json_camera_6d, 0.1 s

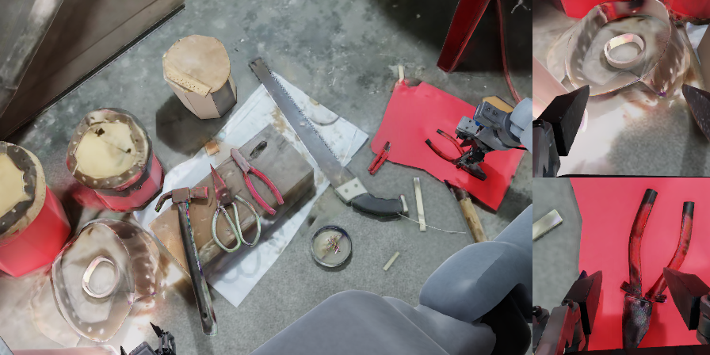R 495 -60 1482, -22 21 95, 46 -84 29, 53. L -271 334 1212, -51 -38 77, 77 -61 21, 74. Camera 1452, 0 -33 -95
{"right": {"position": [0.495, -0.060, 1.482], "rotation": [-0.861, -0.501, -0.090, 0.459, -0.840, 0.289], "gripper": 0.053}, "left": {"position": [-0.271, 0.334, 1.212], "rotation": [-0.388, -0.699, -0.601, 0.767, -0.606, 0.210], "gripper": 0.074}}

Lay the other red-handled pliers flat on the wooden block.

{"right": {"position": [0.503, -0.061, 1.484], "rotation": [-0.862, -0.500, -0.088, 0.458, -0.841, 0.288], "gripper": 0.052}, "left": {"position": [-0.271, 0.334, 1.212], "rotation": [-0.388, -0.698, -0.602, 0.767, -0.606, 0.210], "gripper": 0.075}}
